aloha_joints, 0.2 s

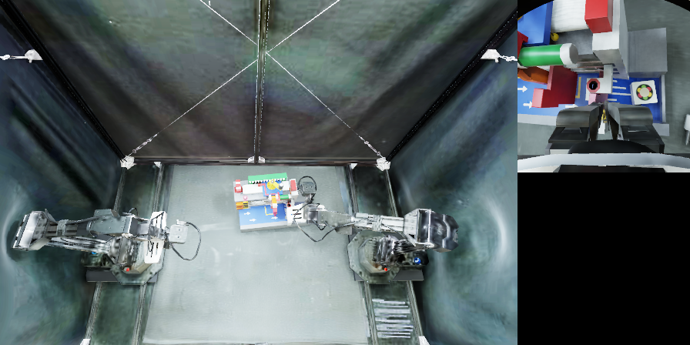R joints -18 -10 40 -28 38 87, 161 -145 113, 40 29 -87, 14 -96 -25, 0. L joints -1 -43 32 0 84 -1, 3 283 253, 0 -30 -95, 100 -1 0, 0. Camera -204 28 1219, 43 -3 -90, -1 -100 3
[-0.010, -0.752, 0.562, 0.005, 1.460, -0.012, 0.00, -0.311, -0.179, 0.691, -0.484, 0.671, 1.516, 0.00]

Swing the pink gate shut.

[-0.010, -0.752, 0.562, 0.005, 1.460, -0.012, 0.00, -0.308, -0.181, 0.687, -0.482, 0.671, 1.520, 0.00]
